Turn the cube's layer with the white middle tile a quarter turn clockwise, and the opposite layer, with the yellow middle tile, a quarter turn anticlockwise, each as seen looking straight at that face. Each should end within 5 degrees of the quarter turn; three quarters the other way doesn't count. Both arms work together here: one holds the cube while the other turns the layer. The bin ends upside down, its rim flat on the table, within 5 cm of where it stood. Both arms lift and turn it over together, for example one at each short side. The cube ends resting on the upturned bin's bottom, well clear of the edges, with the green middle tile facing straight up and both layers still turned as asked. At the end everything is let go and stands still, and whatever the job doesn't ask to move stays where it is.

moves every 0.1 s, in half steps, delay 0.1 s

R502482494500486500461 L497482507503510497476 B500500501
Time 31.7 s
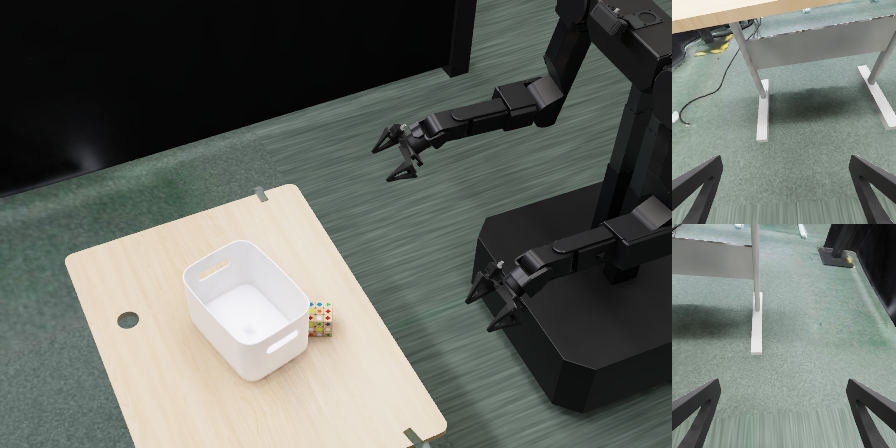C546 R527959739418553478466487593099e634935788 L578958613424552461462514592099e690935651

R505462489499474502461 L498466510505520493476
R503428499501460513475 L493432508500528494487
R506408496497448523495 L484414513500534494500
R509410499499446530500 L472408525500536496500
R514424497498446532500 L473416530500534496500
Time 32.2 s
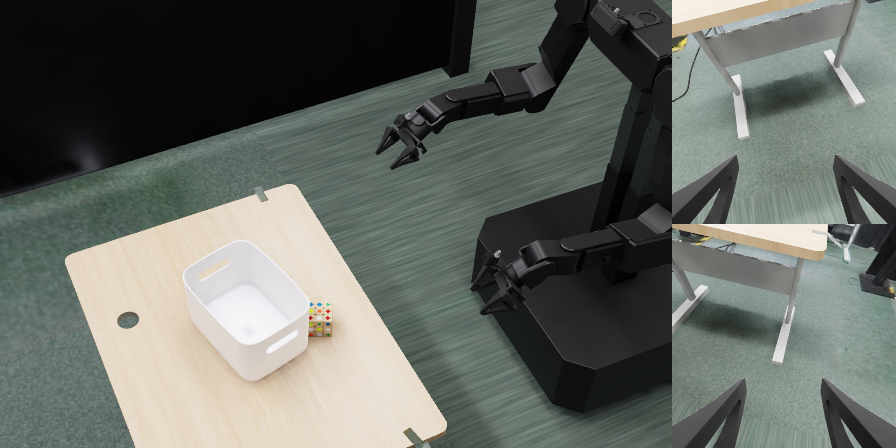C546 R529948734428547450438487577058e629931800 L577950620423562483487510599074e689932643

R520430493499446530500 L473426534500534494500
R520432498502446531500 L474430537499534493500
R517426496503448534500 L470430542497532492500
R512428498506450533500 L471430544497532490500
R516434498508448533500 L469432550499534493500
